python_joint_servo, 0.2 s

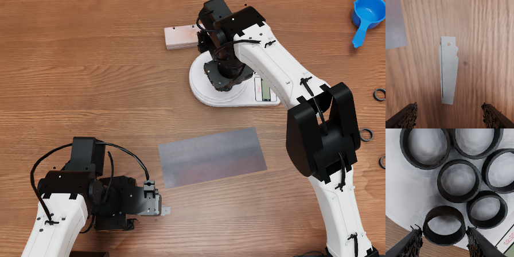R joints 28 136 120 -69 0 0, 431 -34 57, 5 2 -100, 45 -89 0, 31. L joints -3 63 30 -56 22 87, 138 180 67, -1 -38 -93, -100 1 1, 50. Camera 21 46 901, 33 1 -94, -2 -100 -1
right.servo_j([0.489, 2.374, 2.089, -1.210, -0.008, 0.004])
right.gripper.move(0.031)
left.servo_j([-0.044, 1.105, 0.527, -0.986, 0.384, 1.527])
left.gripper.move(0.050)

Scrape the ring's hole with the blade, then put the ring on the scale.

right.gripper.move(0.000)
left.servo_j([-0.046, 1.098, 0.538, -0.986, 0.393, 1.523])
